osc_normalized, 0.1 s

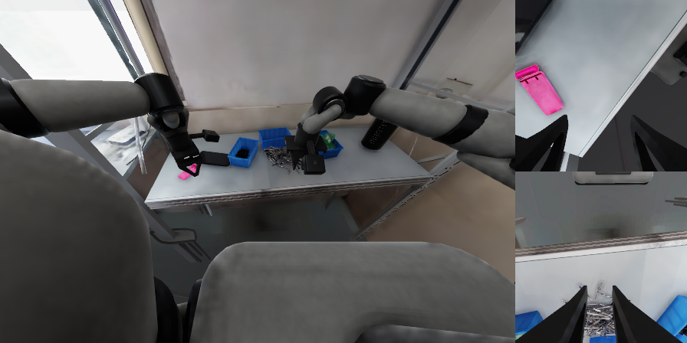R 386 -65 119, 1 -1 -100, 1 100 -1, 23. L 405 278 93, 0 0 -100, -81 -58 0, 59. Base. Camera 65 61 429, 69 0 -72, 0 -100 0

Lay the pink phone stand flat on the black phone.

[0.000, 0.000, 0.000, 0.000, 0.000, 0.000, 0.49, 0.000, 0.000, 0.000, 0.000, 0.000, 0.000, -0.34, 0.029, -0.008, 0.000]
